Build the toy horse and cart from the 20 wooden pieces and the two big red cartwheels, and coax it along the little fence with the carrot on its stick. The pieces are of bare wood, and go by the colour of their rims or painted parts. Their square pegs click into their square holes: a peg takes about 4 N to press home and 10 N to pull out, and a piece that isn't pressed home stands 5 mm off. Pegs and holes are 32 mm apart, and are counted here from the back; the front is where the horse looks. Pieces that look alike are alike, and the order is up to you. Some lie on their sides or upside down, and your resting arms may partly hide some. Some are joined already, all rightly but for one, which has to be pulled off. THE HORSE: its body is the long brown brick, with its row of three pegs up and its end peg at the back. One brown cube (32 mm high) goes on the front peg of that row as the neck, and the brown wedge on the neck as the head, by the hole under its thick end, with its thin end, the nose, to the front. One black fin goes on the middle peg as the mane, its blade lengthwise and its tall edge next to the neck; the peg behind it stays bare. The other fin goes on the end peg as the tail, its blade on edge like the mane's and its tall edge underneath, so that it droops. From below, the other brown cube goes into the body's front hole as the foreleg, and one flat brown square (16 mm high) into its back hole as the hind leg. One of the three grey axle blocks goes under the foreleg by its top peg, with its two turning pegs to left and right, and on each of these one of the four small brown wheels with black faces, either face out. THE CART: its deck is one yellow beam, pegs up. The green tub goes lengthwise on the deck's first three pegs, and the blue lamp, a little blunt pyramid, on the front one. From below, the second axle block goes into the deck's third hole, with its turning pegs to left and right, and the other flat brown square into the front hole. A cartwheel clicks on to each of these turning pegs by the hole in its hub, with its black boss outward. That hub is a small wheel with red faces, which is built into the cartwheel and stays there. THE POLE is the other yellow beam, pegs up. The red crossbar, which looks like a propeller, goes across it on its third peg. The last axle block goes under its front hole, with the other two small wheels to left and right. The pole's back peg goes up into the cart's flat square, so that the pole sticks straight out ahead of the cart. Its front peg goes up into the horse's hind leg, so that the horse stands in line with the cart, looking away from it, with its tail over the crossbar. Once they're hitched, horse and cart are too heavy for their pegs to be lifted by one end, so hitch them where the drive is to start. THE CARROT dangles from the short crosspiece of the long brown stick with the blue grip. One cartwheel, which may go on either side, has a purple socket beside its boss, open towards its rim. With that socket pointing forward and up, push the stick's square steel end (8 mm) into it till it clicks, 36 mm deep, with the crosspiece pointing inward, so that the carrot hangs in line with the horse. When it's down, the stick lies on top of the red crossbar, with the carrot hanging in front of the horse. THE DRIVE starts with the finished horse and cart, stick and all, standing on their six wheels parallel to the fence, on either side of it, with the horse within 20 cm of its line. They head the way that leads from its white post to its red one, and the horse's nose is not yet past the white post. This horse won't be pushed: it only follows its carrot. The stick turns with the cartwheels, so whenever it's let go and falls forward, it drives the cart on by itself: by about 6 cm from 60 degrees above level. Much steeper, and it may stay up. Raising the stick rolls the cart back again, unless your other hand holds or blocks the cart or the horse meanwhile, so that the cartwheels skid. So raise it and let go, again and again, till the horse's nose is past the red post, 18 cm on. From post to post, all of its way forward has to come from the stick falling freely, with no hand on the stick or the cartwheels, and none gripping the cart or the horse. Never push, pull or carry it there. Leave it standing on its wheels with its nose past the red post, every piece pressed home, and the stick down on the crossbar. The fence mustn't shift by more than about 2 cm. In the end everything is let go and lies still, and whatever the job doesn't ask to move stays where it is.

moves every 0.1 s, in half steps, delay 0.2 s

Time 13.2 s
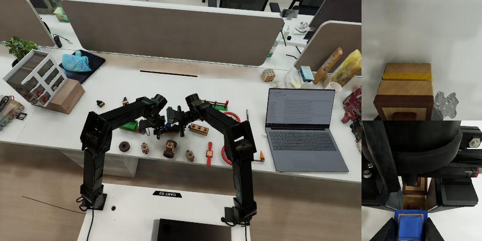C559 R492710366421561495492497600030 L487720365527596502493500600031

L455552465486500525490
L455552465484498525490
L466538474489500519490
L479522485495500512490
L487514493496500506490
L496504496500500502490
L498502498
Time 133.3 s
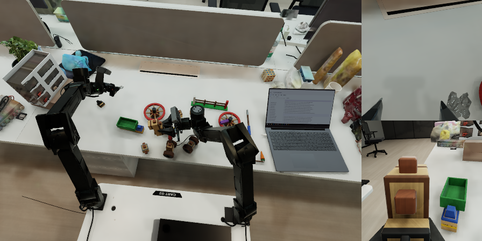C559 R481691354401506488488507599031 L416696415543571556585488449053

L401574457463516543500
L414566450464518535500
L443546458474516524500
L464528468481512515500
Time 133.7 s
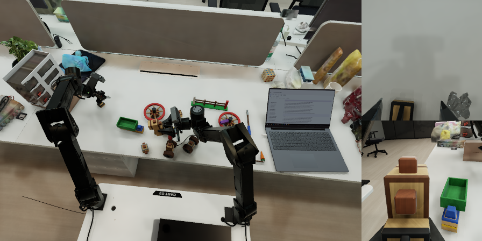C559 R481691354401505488488507599031 L399707409527588538583498445053

L485510483491508509500
L495504490494504502500
L498502496
L500502496
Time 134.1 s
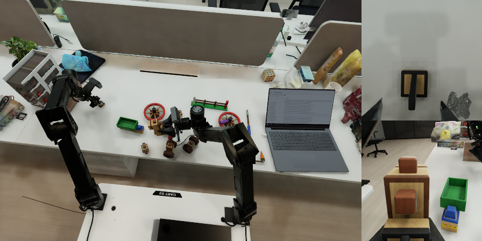C559 R481691354401505488488507599031 L394711406523593530581499441053

L500502496
L500502496
hold
hold
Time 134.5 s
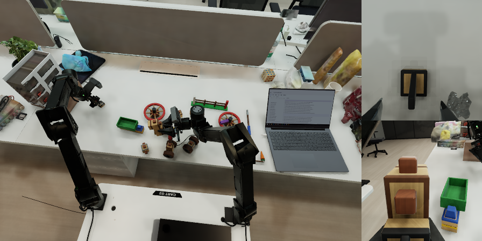C559 R481691354401505488488507599031 L394711406523593529580499441053

hold
hold
L502512504
L507524510
L509536513
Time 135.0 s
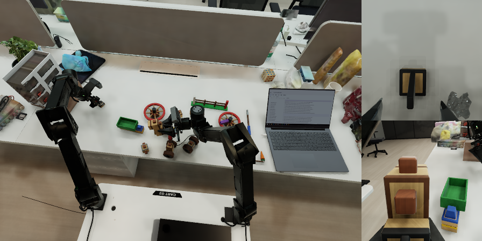C559 R481691354401505488488507599031 L394711405523593529580498441053

L513540515
L511532513
L507524510
L504514506
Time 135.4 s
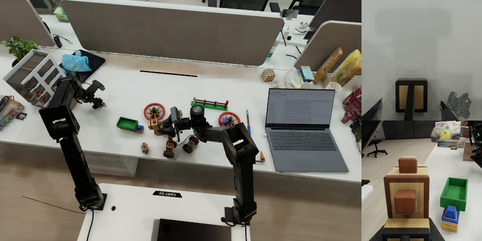C559 R481691354401505488488507599031 L396718408523593528580498439053

L502510504
L502504504
hold
L502500502500500500460
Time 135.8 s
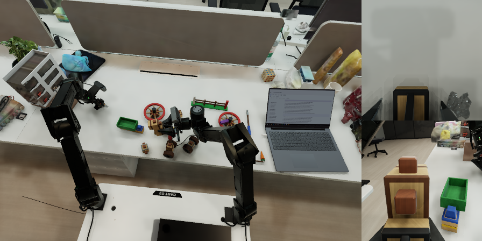C559 R481691354401505488488507599031 L396720408523593529580499440053

L502500500502500500460
L502500500500500500462
L502500500500500500471
L502500500500500500471
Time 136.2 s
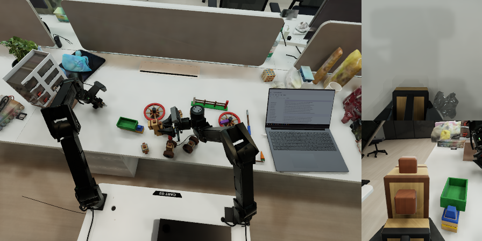C559 R481691354401505488488507599031 L396720408523593529580499440031

L500500500500500500471
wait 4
R496498506500504496490 L500488500
R493498513499508492490 L500474500
R490502523501514480490 L510468497502504498490
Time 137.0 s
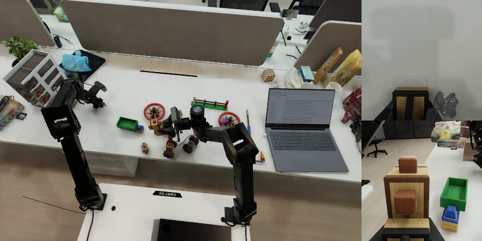C559 R481691354401506488488508599031 L397720408523593529580499440031

R488508531498520470490 L522468494502506496490
R499514518499520454490 L553462488505516490490
R512520503500516444490 L581456482507524483490
R525520482500508444490 L606448473509532479490
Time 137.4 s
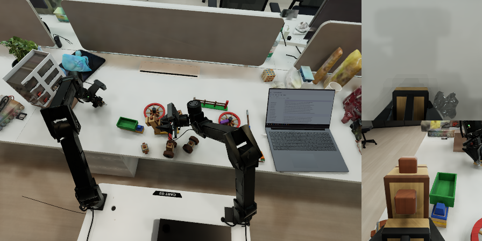C559 R480690359404527499501508600031 L402714407527592528577497436031

R532520472499502450490 L616444464510536475490
R528516472498498464490 L619440456510538473490
R523512478498496476490 L615440452512538473490
R511508489499498488490 L612442444510536473490
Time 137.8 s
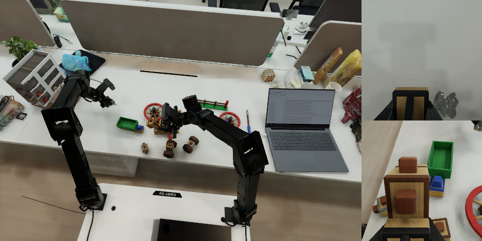C559 R484691355415552500504507600031 L423704400546585525560491421031

R506504496 L610442438510536471490
L607440430512536471490
L603440427512536469490
L599438421512536469490
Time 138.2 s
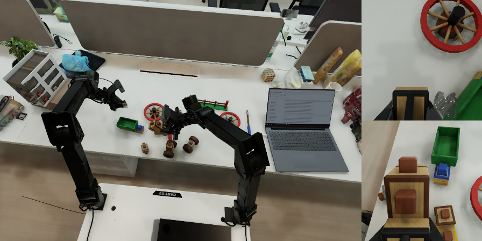C559 R485692354417555499504507600031 L441696390561577518542488410031

L593438417510536467490
L586438410510536467490
L580438406510534465490
L566442409510530467490
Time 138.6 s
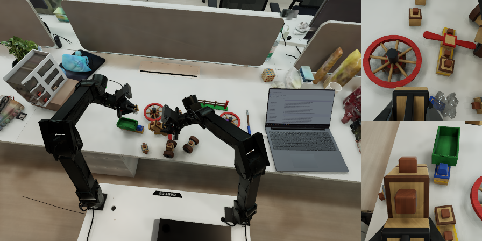C559 R485692354417555499504507600031 L458685374577563507519488403031

L556444416508528469490
L540460437506520476490
L531474456503514482490
L521490479503508488490
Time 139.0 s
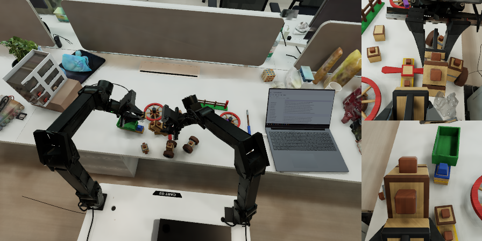C559 R485692354417555499504507600031 L469676359587550496501491400031

L517500491501504492490
L514502495502502494490
L516500493
L514496493
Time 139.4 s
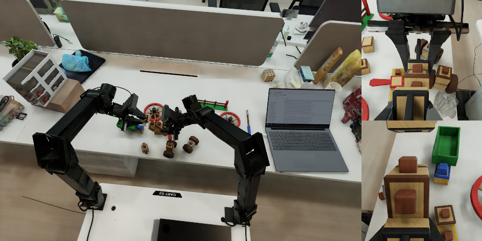C559 R485692354417555499504507600031 L471677357588547494498493400031

L512496495500504496490
L508494495
L506494496
L504494498
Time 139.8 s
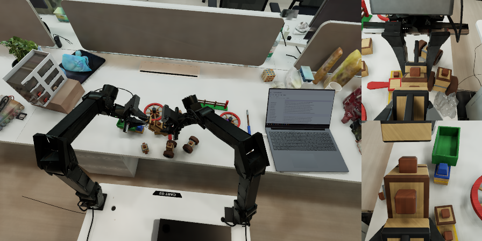C559 R485692354417555499504507600031 L473678356588547494497493400031

L504494498
L504494498
L504494498
L504496498
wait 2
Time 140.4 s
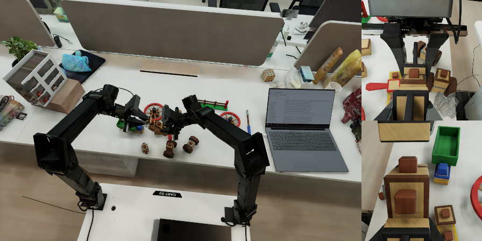C559 R485692354417555499504507600031 L473677356589546493496492400031

hold
hold
L502504500
L504508502498500502490
L506508502
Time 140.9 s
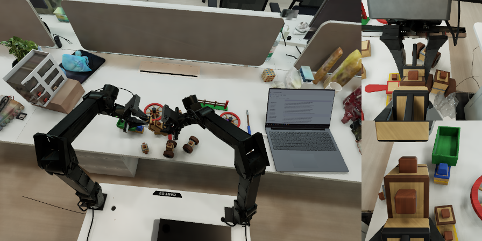C559 R485692354417555499504507600031 L474677356589545493496492400031

L506508502
L502508502
L500508500
L500506502
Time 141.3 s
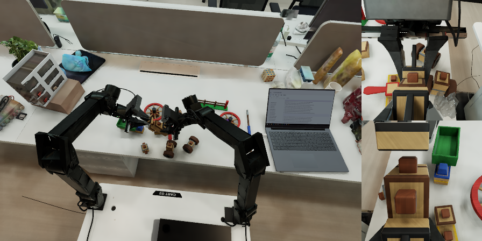C559 R485692354417555499504507600031 L475678356589545492495492400031

L500504502
L498504502
L498504500
L498506500
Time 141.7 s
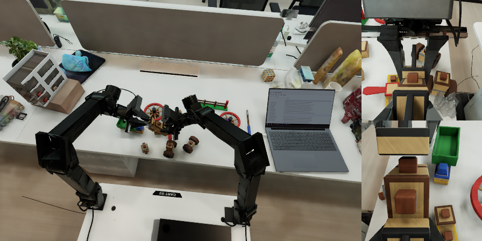C559 R485692354417555499504507600031 L475678356589545492495492400031

L500506502
hold
L502502500
L502504500
L502506500
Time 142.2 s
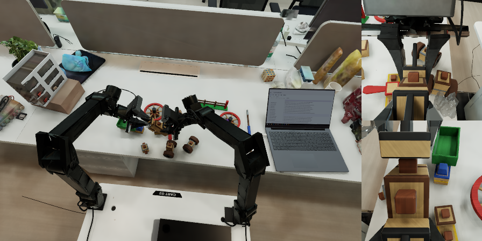C559 R485692354417555499504507600031 L475679356589546492495492400031

L502506498
L504506496
L504506500
L506506502
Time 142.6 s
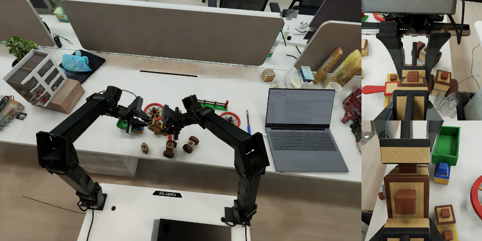C559 R485692354417556499504507600031 L476680356589546492496492400031

R498500500 L506512500
L508518495498500502490
R492494497502496504490 L506522494496500506490
R488488497503494508490 L503522492495500508490
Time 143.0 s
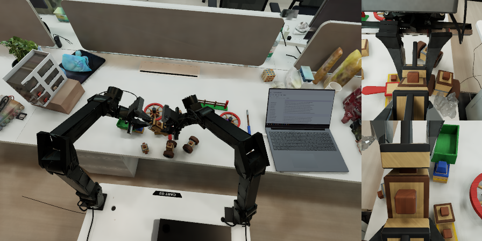C559 R486693354418557500505507600031 L477682356589546493496493400031

R488488497503496508490 L501520492497500508490
R488488497503496508490 L500516494496500506490
R488486499505496508490 L500514494496500506490
R488484499505496508490 L500514494496500506490
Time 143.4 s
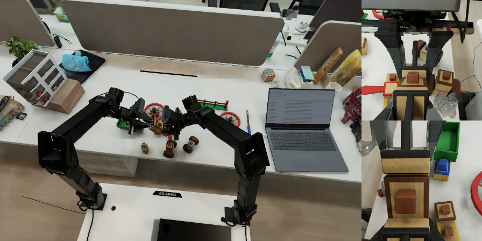C559 R486693354418557500505507600031 L477682355588546493496492400031

R488486499503496508490 L500512494496500506490
R488484499503496508490 L500512494496500506490
R488486499503496508490 L500514494496500506490
R490486497502496506490 L500514494496500506490
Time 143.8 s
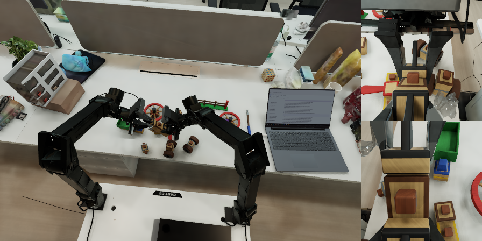C559 R486693354418557500505507600031 L477682356588547493496492400031

R490486497502496506490 L500514494496500506490
R490488497502496506490 L499514492496500506490
R490488497502496506490 L501518492494500506490
R490488497502496506490 L501520492494500506490
R490488497500496506490 L501524492493500509490
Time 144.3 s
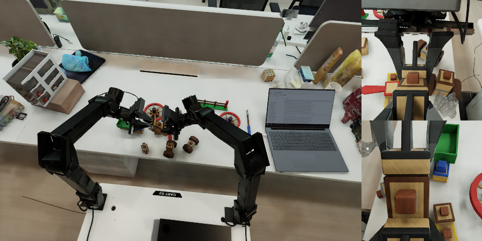C559 R485693354417556500504506600031 L477682356588546493496493400031

R490488495502496506490 L501526490493500511490
R490488495502496506490 L501526490493500511490
R490488497502496506490 L501526490493500509490
R490486497502496506490 L501526490493500509490
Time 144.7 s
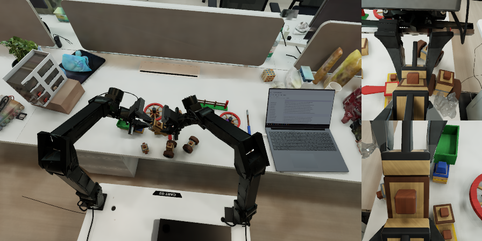C559 R485693354417556500504506600031 L477682356588546493496493400031

R490486497502496506490 L501524492493500509490
R490486497502496506490 L501524492493500511490
R490486497502496506490 L501524492493500511490
R490486497502496506490 L501524492493500511490
R490486497502496506490 L501524490495500510490
R490486497502496506490 L501524490495500510490
R490486497502496506490 L501524492495500510490
R490486497502496506490 L501524492493500511490
R490486497502496506490 L501524492493500509490
R496490498500496504490 L500506496498500504490
R500496498498498500490 L496488500502500498490
R500494498 L498490500500502498514
R502500496 L500496498498502500512
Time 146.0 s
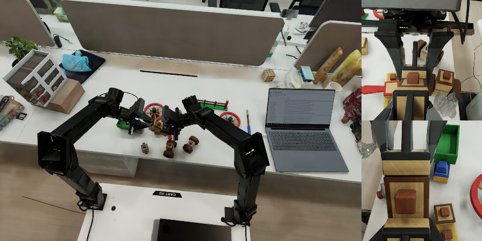C559 R485692354417556500504506600031 L477682356589546494497493400031

R504506494 L500502496498502500509
R518526501495506490490
R520528501493508488490
R520530501493508486490
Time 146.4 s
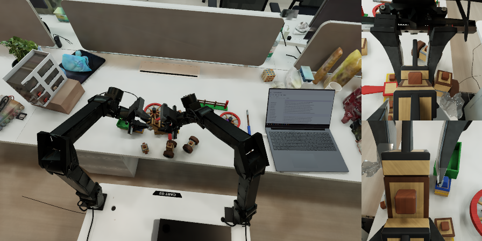C559 R483688354414550498500504600031 L477681355589546493496492400041

R520524505491512485490 L486490501
R518518505489514487490 L470484502
R521508507479526485490 L452476501
R523502508471536482490 L442472500
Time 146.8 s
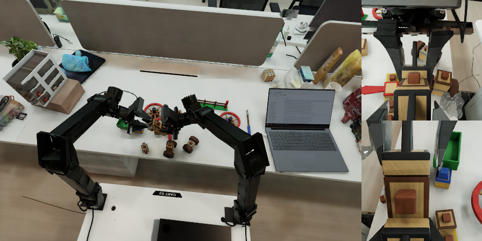C559 R485691354417555499505508600031 L474680356588546493496493400041

R529502510460550479490 L474498496500504494513
R533500510456556477490 L510528493501508492513
R537498509456562477490 L543560487503512488507
R541498507456564477490 L561576484505512484500
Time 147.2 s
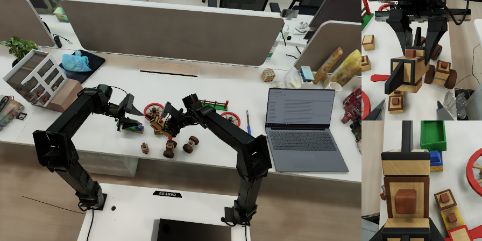C559 R489691355424565507532527591031 L468680356589545492495492400053

R545496507458568479490 L570582469505514480500
R548494505461570481490 L569580459504516478500
R550492505465572482490 L559566452505516480500
R552492502467572482490 L547552449505516482500
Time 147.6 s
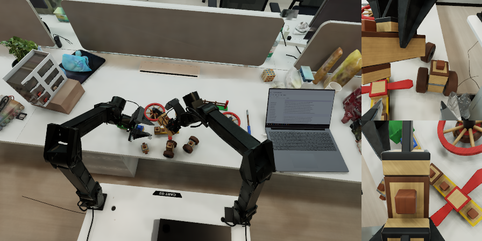C559 R497688356440578518571542557031 L482698348592535482482496402054

R556490502471574484490 L529528462503510486500
R558488500475576486490 L518516473501506490500
R560484500479578487490 L509504487499504492500
R562482500481578487490 L506500496
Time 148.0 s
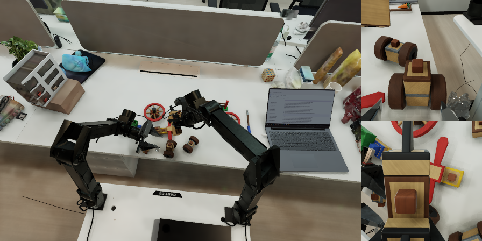C559 R506685356457586527590541512031 L487704341593528477476500403054

R568480497483580489490 L502498498
R570478495487580489490
R572474493491580491490
R574472493495580490490
